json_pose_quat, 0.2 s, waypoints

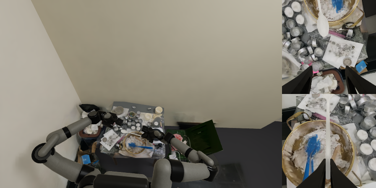R 392 -68 133, 12 75 -65, 99 -17 -2, 6. L 415 155 242, 2 -24 -97, -94 32 -10, 48. Camera -68 -53 1177, 65 2 -76, 6 -100 3
{"right": {"position": [0.392, -0.068, 0.133], "rotation": [0.276, -0.697, -0.582, -0.315], "gripper": 0.006}, "left": {"position": [0.415, 0.155, 0.242], "rotation": [0.061, 0.573, -0.810, 0.105], "gripper": 0.048}}

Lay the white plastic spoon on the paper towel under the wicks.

{"right": {"position": [0.393, -0.037, 0.140], "rotation": [0.271, -0.700, -0.578, -0.319], "gripper": 0.000}, "left": {"position": [0.420, 0.123, 0.196], "rotation": [0.116, 0.626, -0.765, 0.097], "gripper": 0.049}}
